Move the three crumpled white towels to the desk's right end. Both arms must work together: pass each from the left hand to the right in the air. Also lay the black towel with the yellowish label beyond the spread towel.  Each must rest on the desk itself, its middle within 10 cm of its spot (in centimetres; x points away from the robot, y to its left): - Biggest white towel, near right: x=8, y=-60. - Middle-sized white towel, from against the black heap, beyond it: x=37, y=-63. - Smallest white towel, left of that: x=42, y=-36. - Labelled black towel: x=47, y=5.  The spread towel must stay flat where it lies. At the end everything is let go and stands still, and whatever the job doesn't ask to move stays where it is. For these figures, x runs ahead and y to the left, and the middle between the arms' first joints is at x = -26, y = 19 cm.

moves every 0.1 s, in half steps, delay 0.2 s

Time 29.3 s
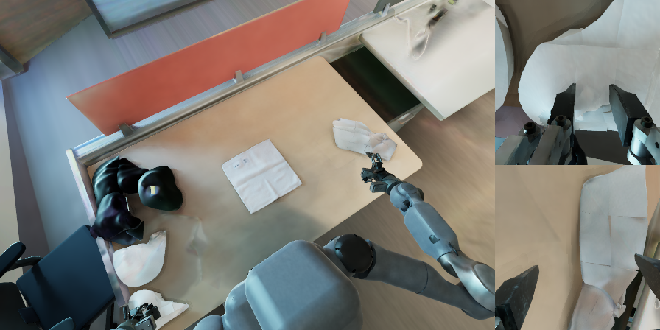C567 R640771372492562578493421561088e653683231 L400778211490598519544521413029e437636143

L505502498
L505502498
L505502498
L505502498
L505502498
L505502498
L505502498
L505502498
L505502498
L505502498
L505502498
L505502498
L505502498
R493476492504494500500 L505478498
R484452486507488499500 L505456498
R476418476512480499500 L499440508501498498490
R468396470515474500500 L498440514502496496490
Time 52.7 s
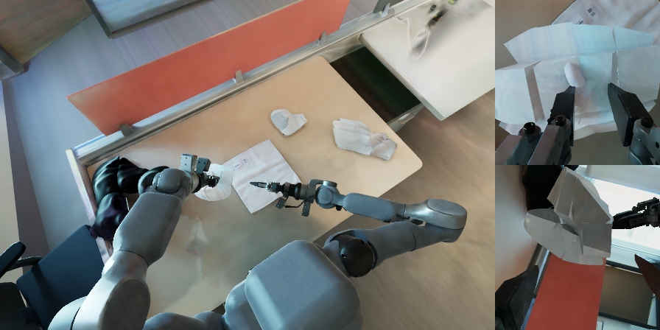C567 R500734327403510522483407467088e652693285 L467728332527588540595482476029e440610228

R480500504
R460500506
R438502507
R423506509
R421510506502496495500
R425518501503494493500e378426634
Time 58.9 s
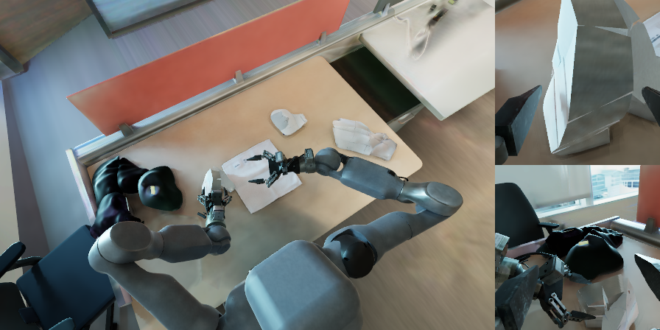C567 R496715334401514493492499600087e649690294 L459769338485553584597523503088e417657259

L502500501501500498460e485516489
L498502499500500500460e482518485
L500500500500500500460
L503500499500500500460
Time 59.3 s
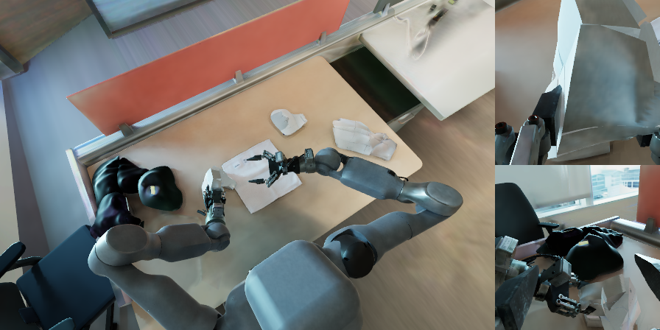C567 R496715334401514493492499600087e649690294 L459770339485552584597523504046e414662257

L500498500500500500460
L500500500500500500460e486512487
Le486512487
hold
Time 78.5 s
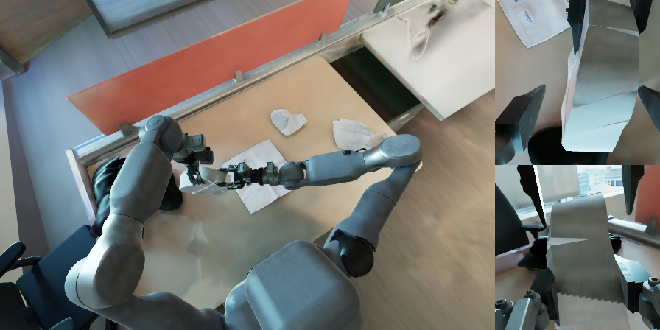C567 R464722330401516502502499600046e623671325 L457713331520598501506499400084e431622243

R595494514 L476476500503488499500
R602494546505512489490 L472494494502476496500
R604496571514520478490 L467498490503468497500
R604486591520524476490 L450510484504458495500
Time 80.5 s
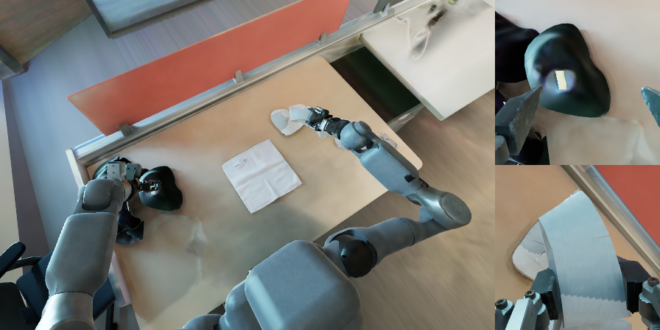C567 R569729414470559575526429566046e651691289 L401722325497589546600501506087e423618210

R609520598517524468490 L480512491501484498500e530480520
R609522598515524467490 L494506495501492498500e539474526
R609522600515522467490 L497506492
R605526594517522468490 L501504494
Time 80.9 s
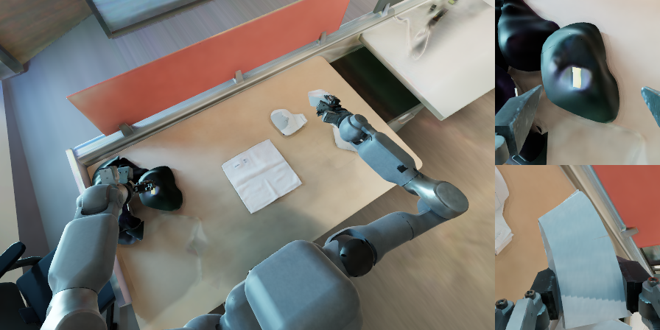C567 R587731432492553584520418554046e649688295 L396724323492588547598499518087e427614212

R600532585517522468490 L503502497e525486518
R576542565507514479490 L503502497e531484523
R560546551500508489490 L500502496
R552550541501504494490
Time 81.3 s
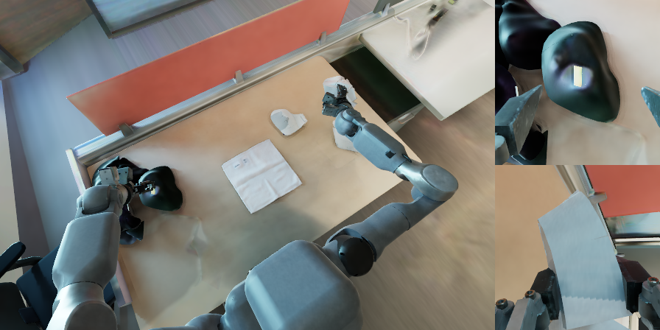C567 R608736452515541590508409541046e642683306 L396724323491588546598500519087e431612215

R545560536
R539564526 Le526488520
R534556522 Le529488522
R519534511
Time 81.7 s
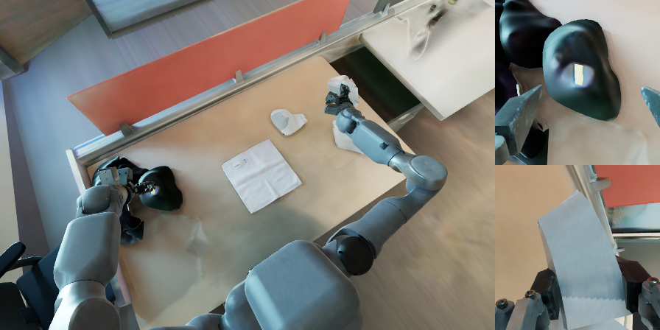C567 R615744459517540590507409540045e638682312 L396724323492588546598499519087e433611216

R510514502
hold
hold
hold
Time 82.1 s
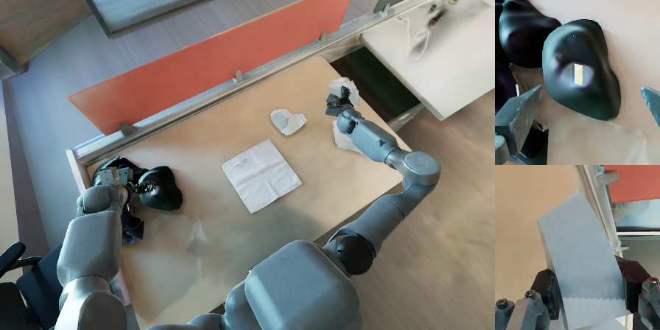C567 R618749461518541590507409540045e636682315 L396724322492588546598499519087e435610218

hold
hold
hold
hold
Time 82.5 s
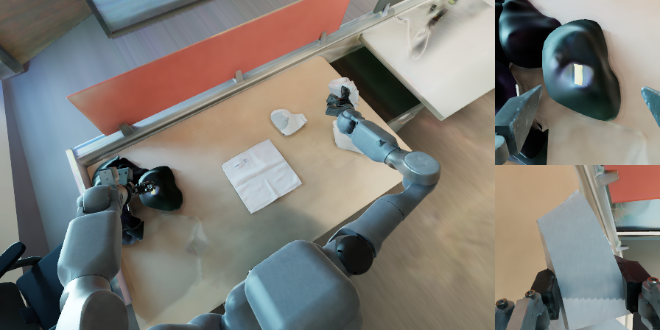C567 R618749461518541590507409540045e635682315 L396724322492588546598499519087e436610219

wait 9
R491518509 L498522510498494505492
R483536519 L494544519495486511492
R473550525 L498580530492478518477
R474552528 L494600537490472522481e491538593
R473548530 L501606536488474521472e478554593
R471544531 L502596538492476518482
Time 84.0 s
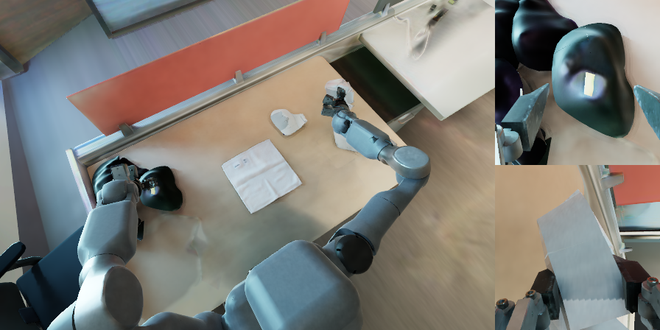C567 R614757465518541590507409540045e629683322 L393737328473588540593513535066e439613232

R470540532 L503574532494484513485
R470538532 L500562520495492506493e467550540
R475534526 L493550510e443548509
R479530521e455508528 L500552509
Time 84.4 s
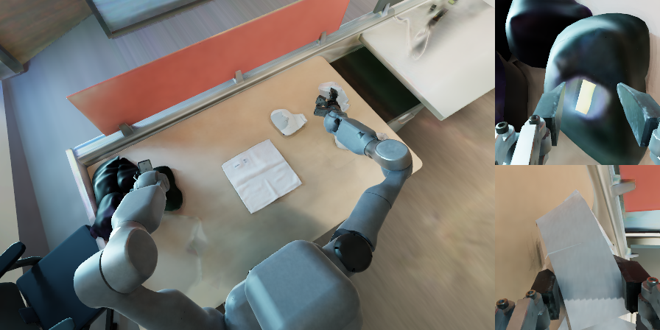C567 R608765471518541589507409540045e619686330 L392752333459586531586524545046e436622247

R483528519e455506526 L502540505
R484522521 L499526502e458532492
R484522521 L497518501e448534483
R485528518 L504522502
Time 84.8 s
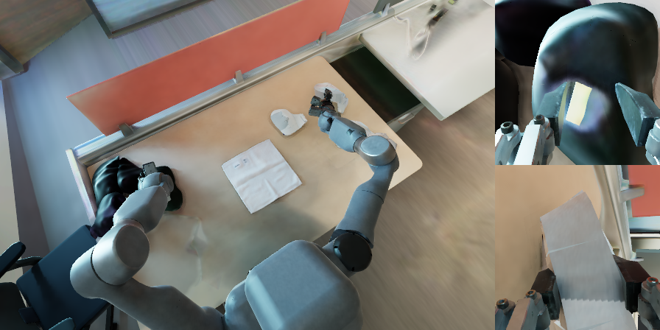C567 R605771475518541589507409540045e612688334 L392760334460586531586524545045e429629249

R490518508 L505524502
R497508503 L503526499e461536489
Re491490505 L504522495e462532487
Re491490505 L510520493
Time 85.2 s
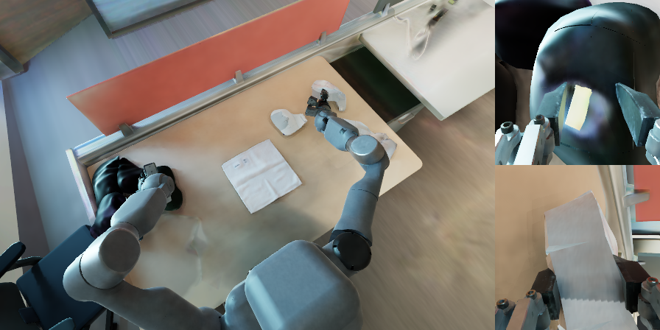C567 R602774478518541590506409540045e606691337 L391762335459585532586524546045e423633247

R497494503 L509516491
R497494503 L507516490
L507516490
L507516490
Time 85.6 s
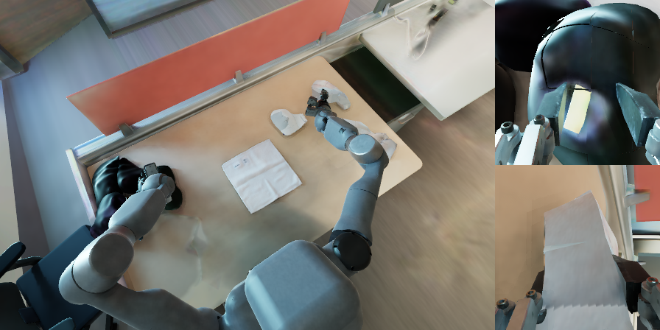C567 R602774478518541590506409540045e605690337 L391763336459585532585524546045e420636246

L507516490
L507516490
L507516490
L507516490
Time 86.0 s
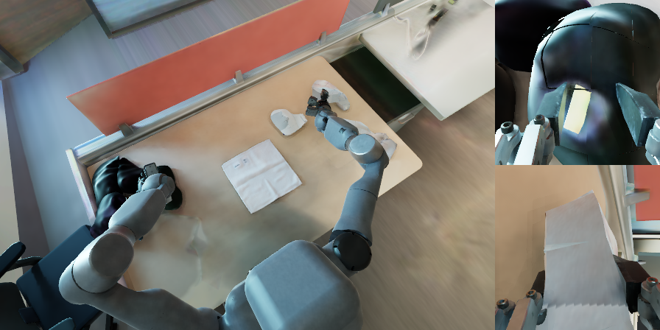C567 R603774478518541589507409540045e605690337 L391763336459585532585524546045e420636246

L507516490
L507516490
L507516490
L507516490
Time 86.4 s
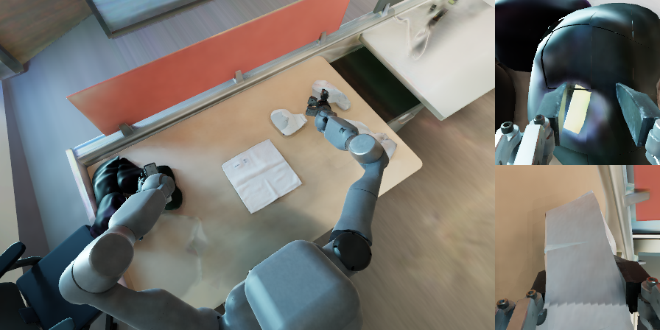C567 R603774478518541589507409540045e605690337 L391763336459585532585524546045e420636246

L507516490
L507516490
L507516490
L507516490
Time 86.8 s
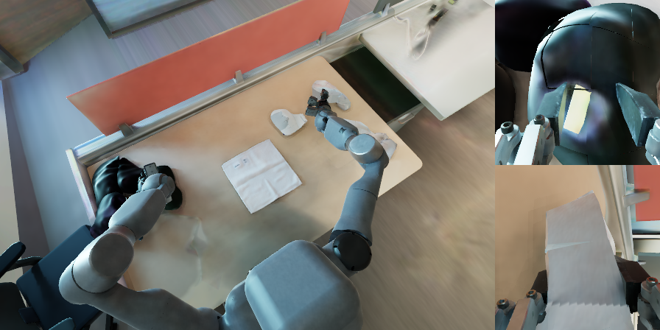C567 R602774478518541590507409540045e605690337 L391763336459585532585524546045e420636246

L507516490
L507516490
L507514490
L507514490
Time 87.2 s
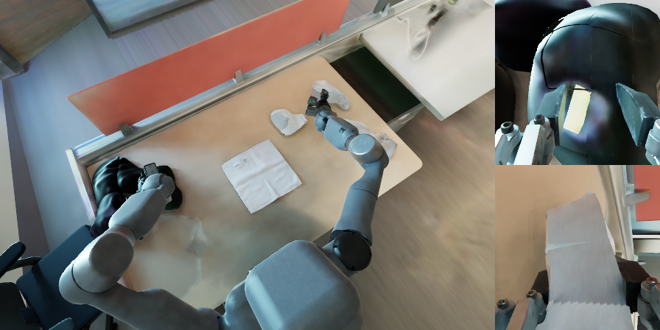C567 R602774478518541590507409540045e605690337 L391763336459585532585524546045e419636246

L507516490
L507516490
L507514490
L507514490
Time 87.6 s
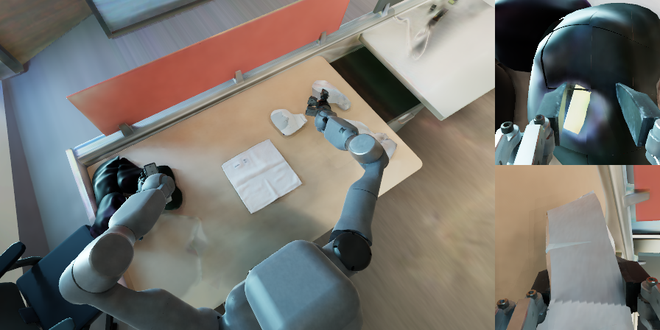C567 R602774478518541590507409540045e605690337 L391763336459585532585524546045e419636246

L507516490
L507516490
L507514490
L507514490
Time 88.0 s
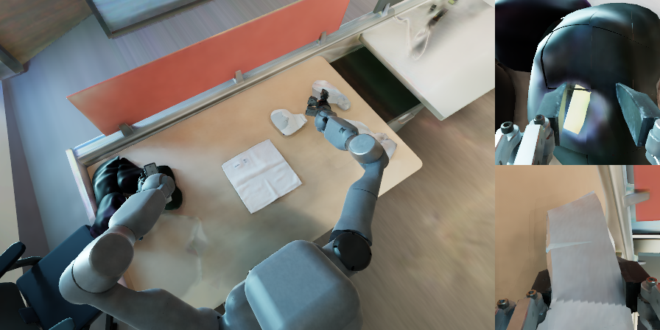C567 R602774478518541590507409540044e605690337 L391763336459585532585524546045e419636246

L507514490
L507516490
L507516490
L507514490
L507514490
L507514490
L507514490
L507514490
L507514490
L507514490
L507514490
L507514490
L507514490
L507514490
L507514490
L507514490
L507514490
L507514490
L507514490
L507514490
L507514490
L507514490
L507514490
L507514490
L507514490
L507514490
L507514490
L507514490
L507514490
L507514490
L507514490
L507514490
L507514490
R501498498500500500540 L507514490
R499498497500500500540 L507514490
R502496496500500500540 L507514490
R504496495500500500523 L507514490
R500496476500502500508 L507514490
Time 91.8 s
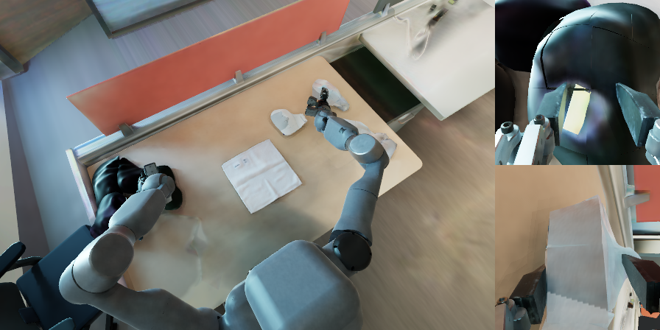C567 R602774477517541589507409541080e606689337 L391763336459585532585524546045e419636246

R495496458e527470488 L507514490
R487496446e533464484 L507514490
R489492442 L507514490
R488482433 L507514490
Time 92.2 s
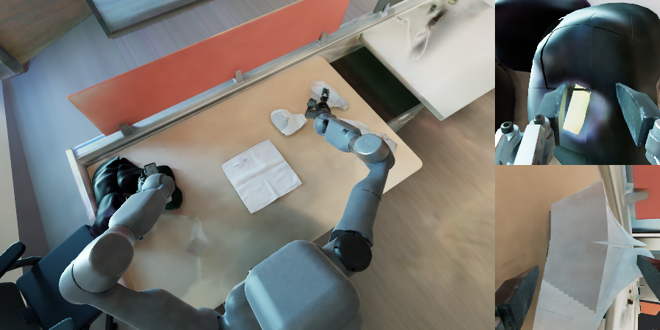C567 R601774472519541589507409540087e610686335 L391763336459585532585524546045e419636246

R485472427 L507514490
R484470438 L507514490
R486474450 L507514490
R493484473 L507514490
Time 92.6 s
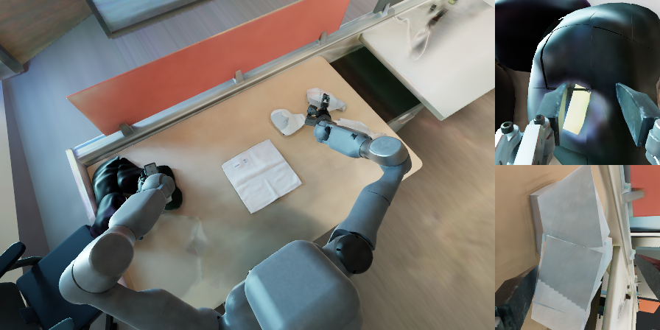C567 R599770459519541589507409540087e619681330 L391763336459585532585524546045e419636246

R498494490 L507514490
Re497492503 L507514490
L507514490
L507514490
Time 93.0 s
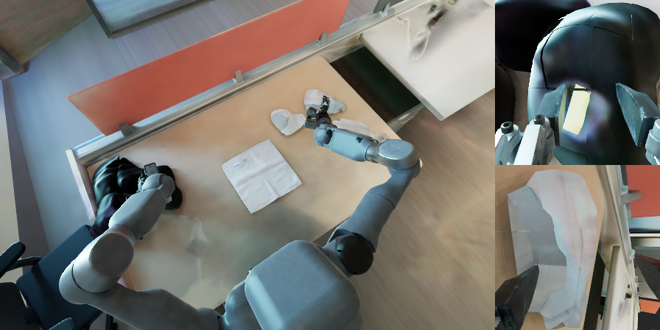C567 R598767454518541589507409540087e623679327 L391763336459585532585524546045e419636246

L507514490
L507514490
L507514490
L507514490
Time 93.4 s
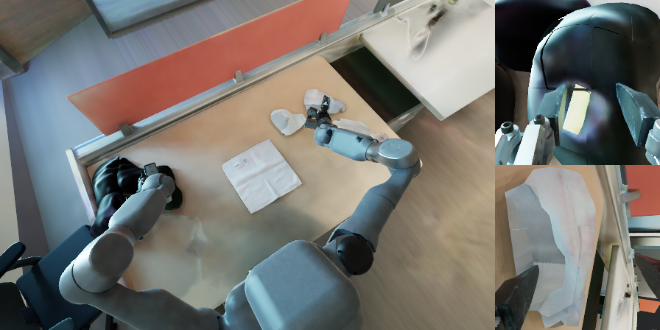C567 R598767454518541589507409540087e623679327 L391763336459585532585524546045e419636246

L507514490
L507514490
L507514490
L507514490
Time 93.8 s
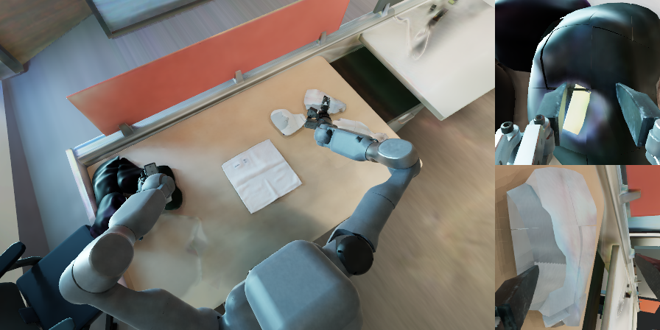C567 R598767454518541589507409540087e623678327 L391763336459585532585524546045e419636246

L507512490496500498460
L507508490496500498460
L505510489498500499465e471522482
L506508492499500497484e464528477
L507508494499500497486
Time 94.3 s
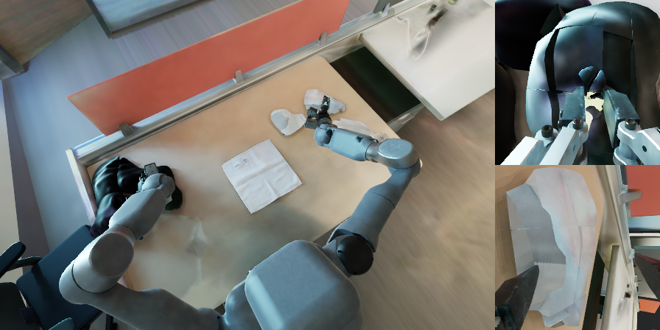C567 R598767454518541589507409540087e623678327 L391763336459585532585524546015e419636245

L508508497499502497487
L506508496498500499487
L506508496e479520488
L506508496e475524487
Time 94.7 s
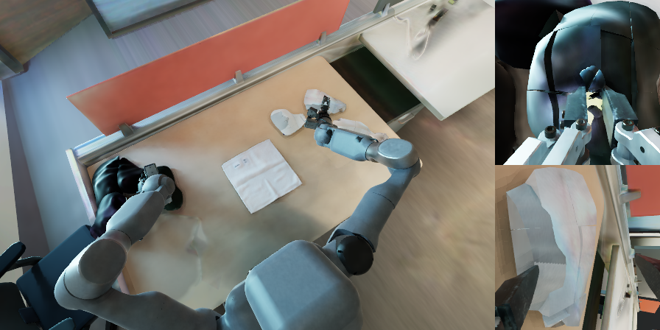C567 R598767454518541589507409540087e623678327 L392763335459585532586524546014e415639243

L504508495
L503506497
L503506497
L503506497
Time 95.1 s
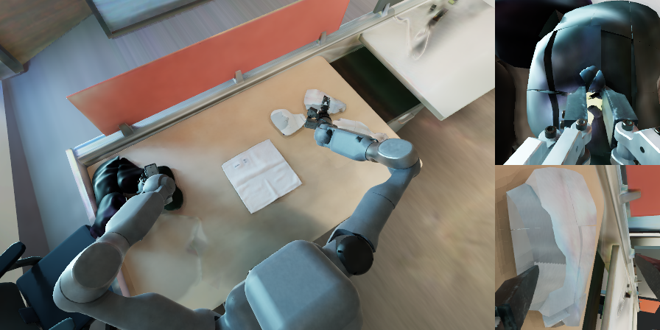C567 R598767454518541589507409540087e623678327 L392763335459585532585524546014e412642241

L503506497
L503506497
L503506497
L503506497
L503506497
L503506497
L503506497
L503506497
L503506497
L503506497
R496476494495500502500 L528500497
R495452487488502503500 L551494499
R493416486484506506500 L569482503499504497490
R490402482481508507500 L566470506501506498490e497496492
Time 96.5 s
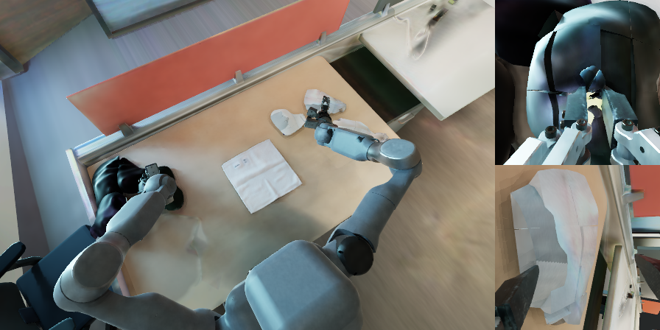C567 R597765453518545588507410544087e624676326 L394763335459586531585524547014e413642241

R488390483481508509500 L553432513505514498490e489484462
R490388484480506506500 L551404519510522493490
R497382488481506503500 L549378533511526494490
R501386487482508505500 L551374543511530494490
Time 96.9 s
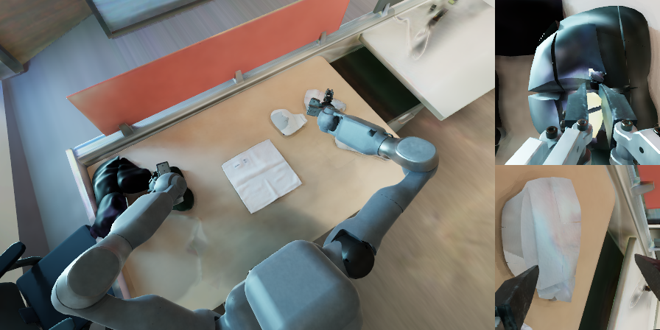C567 R595747448520561577515421559087e626662321 L409753335466587535590520538013e413638237

R504406491486506502500 L553392577514532493490
R507424494488506501500e463426485 L552416603515534491490
R506462496493504501500e464444492 L551446624513532491490e535488553
R509478504 L546466635512528492490e549494577
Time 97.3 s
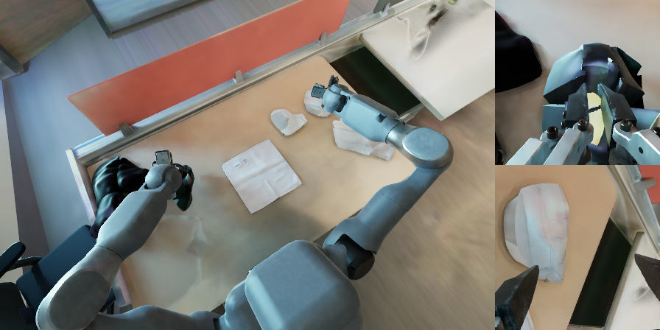C567 R594732445520570568520429567087e621646318 L420736345479586546597513519013e414633232

R509498500 L537476642513528495490
R504500500e476476500 L535482641511526494490
Re467468500 L539482643512526492490e546538593
R508496501 L542478644512528492490e556544595
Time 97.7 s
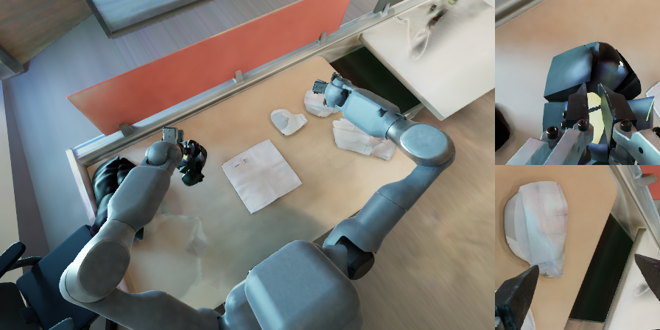C567 R594729444520572567521430569087e616639317 L434732374499583555600505494012e422637249

L531486639514528493490
Re465472500 L528496638515528491490
Re453462501 L522526611511518494490
R505494502 L511544588509508500490
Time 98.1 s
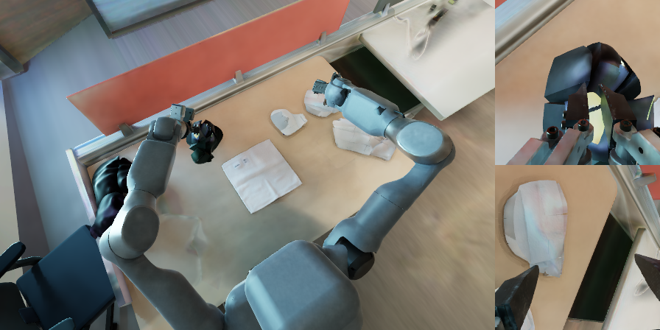C567 R594729444520572567521430569087e612636317 L446732400519579558595499470012e431650266

R504502500 L502570549
Re460474502 L508578530505496494490
Re451468502 L504578515
R504496502 L505574509
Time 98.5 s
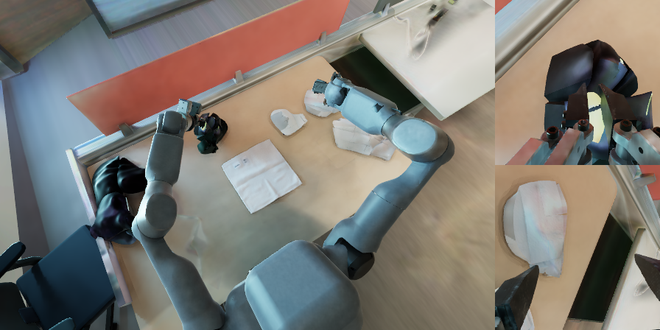C567 R594729444520572567521430569087e608632317 L449746411521577560594500467012e434669277

L499554508
L498542504
Re456476500 L496530505
Re453474501 L494528504
